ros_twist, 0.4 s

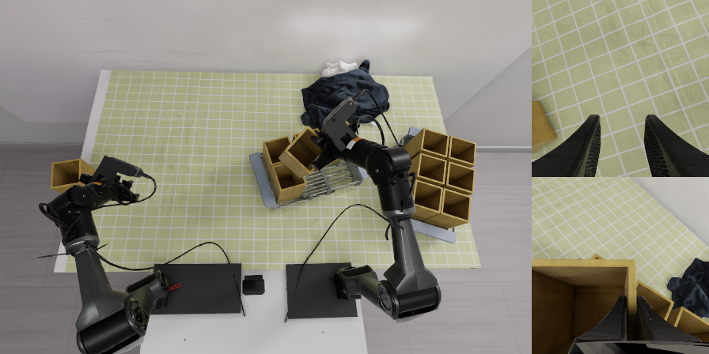R 337 -169 348, 60 40 -69, 69 -70 19, 6. L 280 353 219, 51 -4 -86, -37 -91 -18, 29. Camera 3 0 982, 35 -5 -94, -4 -100 4

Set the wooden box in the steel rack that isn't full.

right_twist: {linear: {x: -0.019, y: -0.127, z: -0.045}, angular: {x: 0.02, y: 0.17, z: -0.46}}
right_gripper: {position: 0.000}
left_twist: {linear: {x: 0.023, y: 0.131, z: -0.015}, angular: {x: -0.14, y: 0.03, z: 0.41}}
left_gripper: {position: 0.030}
